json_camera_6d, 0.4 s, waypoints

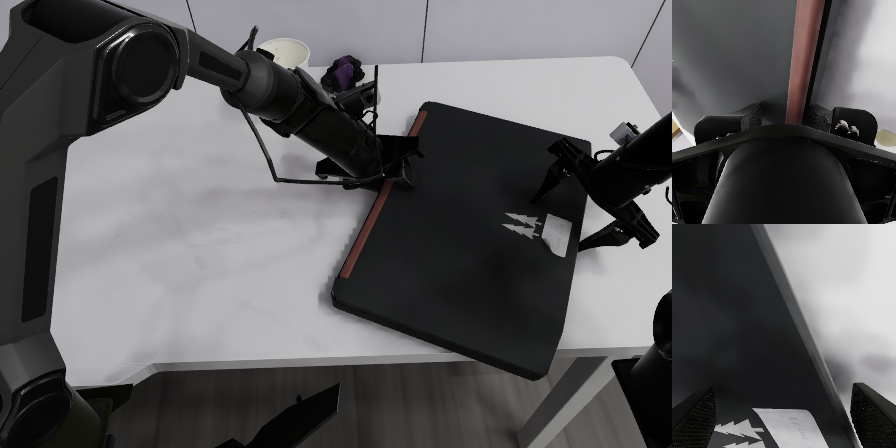R 298 -5 708, -38 50 78, 63 75 -17, 76. L 84 -60 754, 61 36 71, -78 13 61, 40. Camera 593, -2 -62 -79
{"right": {"position": [0.298, -0.005, 0.708], "rotation": [0.675, -0.431, 0.599, 0.634, 0.754, -0.172], "gripper": 0.076}, "left": {"position": [0.084, -0.060, 0.754], "rotation": [-0.130, 0.924, -0.360, -0.783, 0.127, 0.608], "gripper": 0.040}}

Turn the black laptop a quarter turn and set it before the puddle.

{"right": {"position": [0.273, -0.025, 0.690], "rotation": [0.672, -0.366, 0.644, 0.578, 0.803, -0.147], "gripper": 0.073}, "left": {"position": [0.104, -0.061, 0.723], "rotation": [-0.160, 0.918, -0.362, -0.752, 0.125, 0.647], "gripper": 0.037}}
